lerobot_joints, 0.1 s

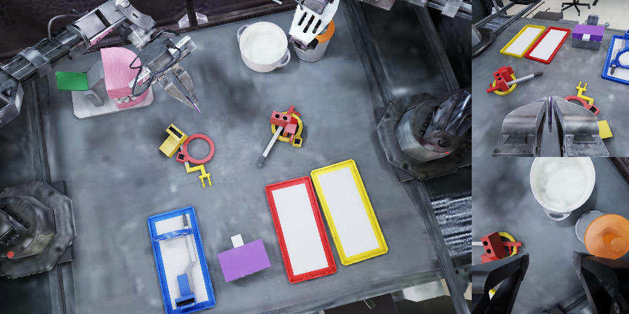R joints -44 -6 16 2 74 -1, 230 -216 182, 4 10 -99, 73 -68 -3, 46. L joints 44 26 -2 -57 87 123, 156 42 155, -73 -43 -53, -45 89 -11, 2. Camera -159 20 887, 24 -5 -97, -23 -97 -1
{"right_j1.pos": -44.5, "right_j2.pos": -6.4, "right_j3.pos": 15.6, "right_j4.pos": 2.4, "right_j5.pos": 74.2, "right_j6.pos": -1.0, "right_grip.pos": 74, "left_j1.pos": 43.5, "left_j2.pos": 25.8, "left_j3.pos": -2.3, "left_j4.pos": -56.5, "left_j5.pos": 86.9, "left_j6.pos": 123.1, "left_grip.pos": 3}

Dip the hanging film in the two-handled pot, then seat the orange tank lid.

{"right_j1.pos": -49.7, "right_j2.pos": -4.3, "right_j3.pos": 13.0, "right_j4.pos": 1.7, "right_j5.pos": 76.8, "right_j6.pos": -2.7, "right_grip.pos": 75, "left_j1.pos": 43.5, "left_j2.pos": 25.8, "left_j3.pos": -2.3, "left_j4.pos": -56.5, "left_j5.pos": 86.9, "left_j6.pos": 123.1, "left_grip.pos": 0}
